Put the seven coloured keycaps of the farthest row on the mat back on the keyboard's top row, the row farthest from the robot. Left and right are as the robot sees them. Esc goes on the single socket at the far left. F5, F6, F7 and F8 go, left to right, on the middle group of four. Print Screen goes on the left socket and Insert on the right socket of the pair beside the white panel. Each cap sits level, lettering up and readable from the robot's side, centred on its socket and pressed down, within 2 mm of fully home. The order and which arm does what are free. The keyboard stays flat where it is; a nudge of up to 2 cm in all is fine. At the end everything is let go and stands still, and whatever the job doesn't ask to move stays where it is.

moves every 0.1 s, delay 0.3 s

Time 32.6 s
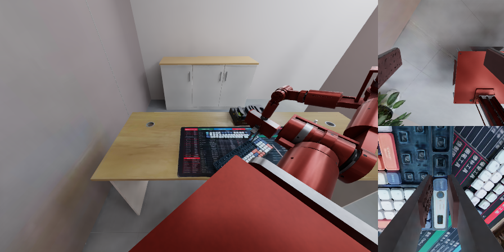C540 R594644390494599509441489580015e645547338 L359640244501600499576500565094e384613210 E460540

hold
R501501500
R502503499
R502504499
R502504500
R501504500
R500504500
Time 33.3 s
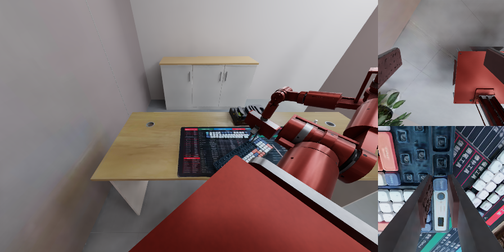C540 R595645390494599509441489580016e645548338 L359640244501600499576500565094e384613210 E460540

R500504500
R500503501
R499502501
R500502500
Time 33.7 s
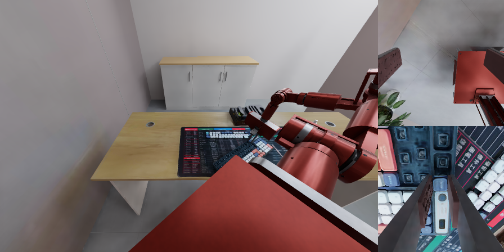C540 R595647390494599509441489580016e645549338 L359640244501600499576500565094e384613210 E460540

hold
hold
hold
hold
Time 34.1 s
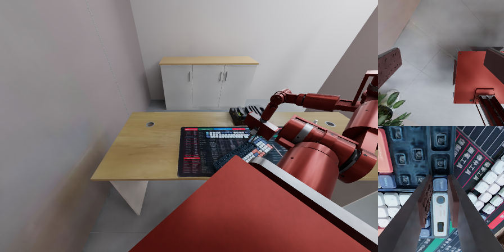C540 R594648390493599509441488580016e645550338 L359640244501600499576500565094e384613210 E460540

R500500500500500500514
R500500500500500500508
hold
hold
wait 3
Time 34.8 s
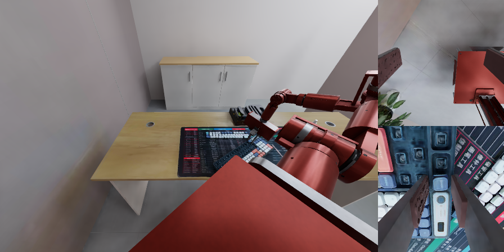C540 R595648390493599509441489580024e645550338 L359640244501600499576500565094e384613210 E460540

R500494499
R501489499
R497490506
R492494511
R493499507
R497503501
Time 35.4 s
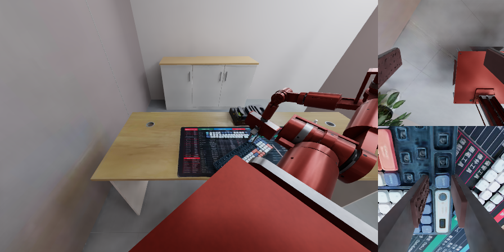C540 R595645391494599509441489580024e645549338 L359640244501600499576500565094e384613210 E460540

R500505500
R500506501
R500505500
R499504500
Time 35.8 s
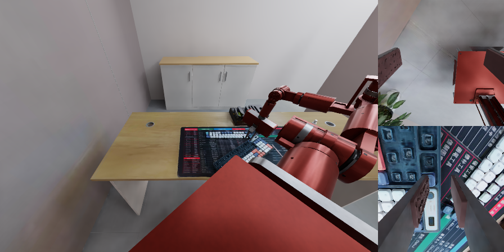C540 R592645393493599510441488580024e644556339 L359640244501600499576500565094e384613210 E460540

R499504501
R500504500
hold
hold
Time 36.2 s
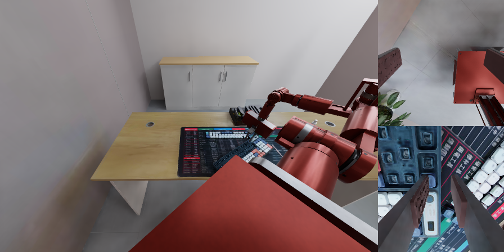C540 R592647393493599510441488580024e644558340 L359640244501600499576500565094e384613210 E460540

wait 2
R500498500
R500495500
R501491505499503500500
R502489510498506499500
R503490519498513499500
R504491526497519499500e473557519
R505494532496521499500
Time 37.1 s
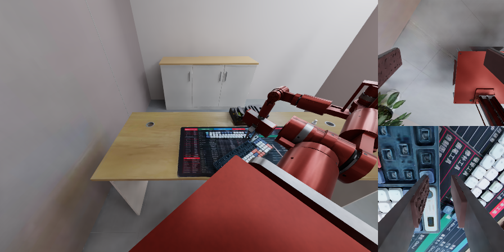C540 R593645395495599509443490582024e643563341 L359640244501600499576500565094e384613210 E460540

R505498536496523499500
R503504533497522500500
R503508530497520500500
R504514520497514500500
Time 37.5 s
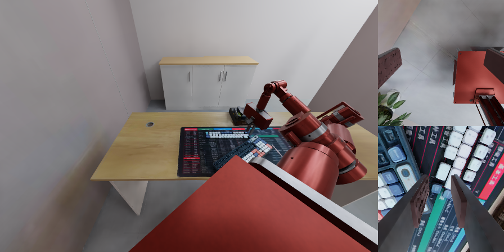C540 R597643407499600505469495595024e632583349 L359640244501600499576500565094e384613210 E460540

R501517513499509500500
R500514506499504500500
R499509501
R500504500
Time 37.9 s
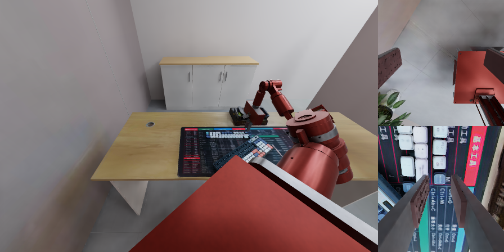C540 R599647418500600500495500600024e620589357 L359640244501600499576500565094e384613210 E460540

hold
hold
hold
R501501503
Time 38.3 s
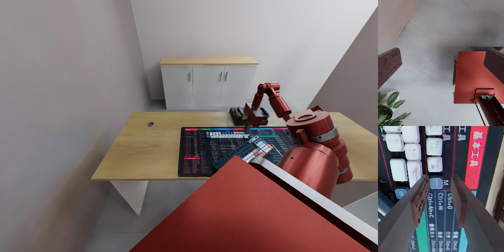C540 R599651419500600499497501600024e618590358 L359640244501600499576500565094e384613210 E460540

R503502505
R502503504
R501504502
R501504501
R501503500
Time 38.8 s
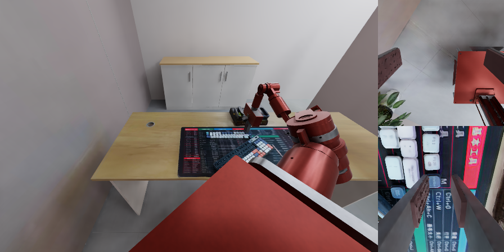C540 R600652420500600499497501600024e618590358 L359640244501600499576500565094e384613210 E460540

R500501500
hold
hold
hold
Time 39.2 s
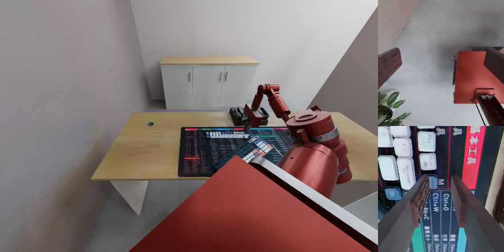C540 R600653420500600499497501600024e617590358 L359640244501600499576500565094e384613210 E460540

R500501503
R501501505
R501500507
R501500508
R500496505
R500493502
